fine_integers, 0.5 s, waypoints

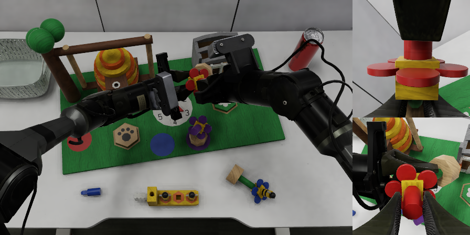R 346 -64 288, 47 52 -71, 51 -82 -26, 21. L 390 -50 235, 44 -89 -16, -72 -24 -65, 15. Camera -1 -8 889, 41 1 -91, 2 -100 0
34576,-6386,28829,-24965,-5830,-8551,2073,38995,-4992,23474,13464,-17619,18537,1461

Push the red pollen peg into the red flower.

34557,-6500,28791,-25009,-5717,-8583,3436,38819,-5199,23553,13284,-17686,18579,0
